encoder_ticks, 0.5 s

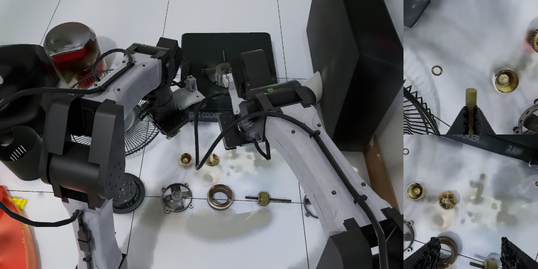R joints 23 84 73 -54 1 1, 321 -45 170, 39 15 -91, 37 -93 1, 52. L joints -8 109 86 -63 6 35, 366 112 82, 5 -11 -99, -70 -72 5, 6. Camera -96 -17 779, 55 7 -83, 12 -99 0
2306,3005,2881,1435,2056,2055,52,1957,3287,3027,1335,2118,2450,6

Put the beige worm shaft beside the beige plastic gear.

2229,2899,2974,1293,2089,2070,52,1840,3246,3012,1378,2063,2109,0
